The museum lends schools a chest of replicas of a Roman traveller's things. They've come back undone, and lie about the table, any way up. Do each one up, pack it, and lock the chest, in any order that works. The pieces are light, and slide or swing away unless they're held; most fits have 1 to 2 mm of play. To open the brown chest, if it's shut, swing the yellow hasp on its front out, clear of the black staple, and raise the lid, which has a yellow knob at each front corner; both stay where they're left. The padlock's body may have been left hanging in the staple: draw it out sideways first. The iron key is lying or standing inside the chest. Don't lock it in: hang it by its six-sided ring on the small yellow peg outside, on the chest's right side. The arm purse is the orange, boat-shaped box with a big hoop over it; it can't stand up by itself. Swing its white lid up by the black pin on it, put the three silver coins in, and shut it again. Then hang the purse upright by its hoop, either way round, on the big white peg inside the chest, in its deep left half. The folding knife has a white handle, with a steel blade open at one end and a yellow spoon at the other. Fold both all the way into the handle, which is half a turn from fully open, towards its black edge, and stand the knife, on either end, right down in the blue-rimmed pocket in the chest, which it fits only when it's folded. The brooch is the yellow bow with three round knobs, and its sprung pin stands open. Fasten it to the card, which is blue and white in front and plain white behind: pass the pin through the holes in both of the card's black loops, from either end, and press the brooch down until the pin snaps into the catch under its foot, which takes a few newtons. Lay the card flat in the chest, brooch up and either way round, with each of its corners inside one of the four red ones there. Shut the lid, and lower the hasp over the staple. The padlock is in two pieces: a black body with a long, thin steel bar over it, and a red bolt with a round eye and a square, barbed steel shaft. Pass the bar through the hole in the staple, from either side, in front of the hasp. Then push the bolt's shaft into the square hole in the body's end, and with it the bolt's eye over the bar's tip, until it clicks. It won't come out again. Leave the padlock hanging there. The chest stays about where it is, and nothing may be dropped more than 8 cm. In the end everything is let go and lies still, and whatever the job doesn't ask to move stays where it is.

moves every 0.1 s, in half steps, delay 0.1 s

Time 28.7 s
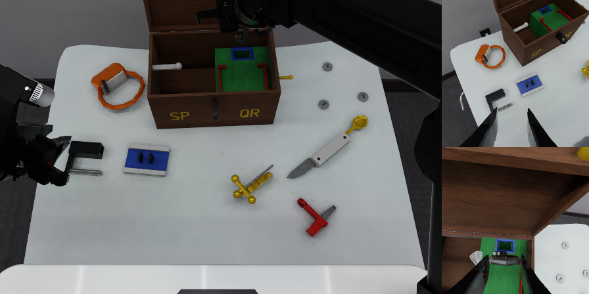C565 R511622372498577563599491513034 L444619311533570563588500453031

R503498497
hold
hold
R503496501
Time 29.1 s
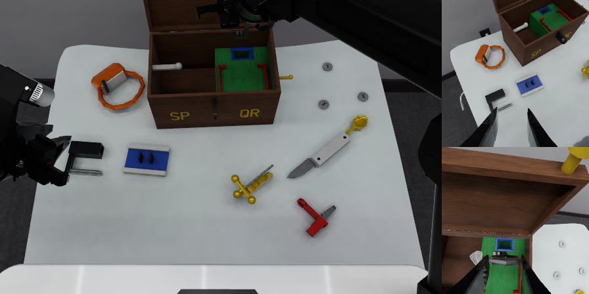C565 R512622372499578563599491513033 L444619311533570563588501453031

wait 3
R505464479502484499490
R510430458501468497490
R516418458502458499490
R522434468502454499490
R529468474499452496490
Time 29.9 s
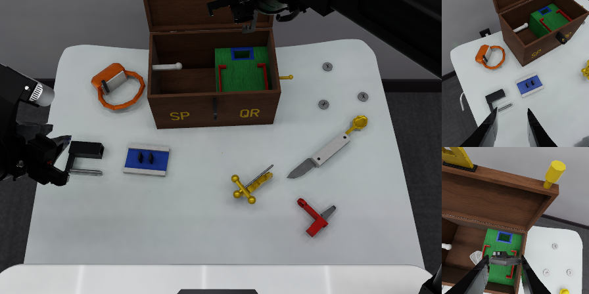C565 R516609365487577562594490532033 L444619311533570563588501453031

R532478477500450496490
R532488482501450497490
R532494488502450499490
R531504491504450500490
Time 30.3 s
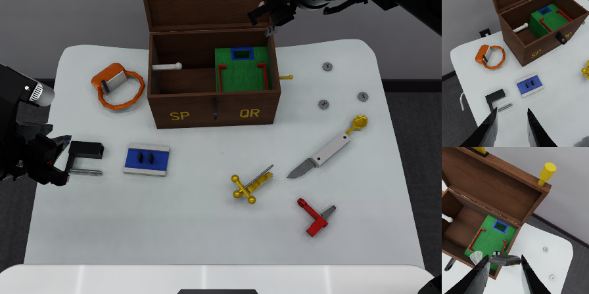C565 R525607361473578556582488557033 L444619311533570563588501453031

R531510491504448500490
R531518491504446500490
R531524491504448500490
R530534489504448500490
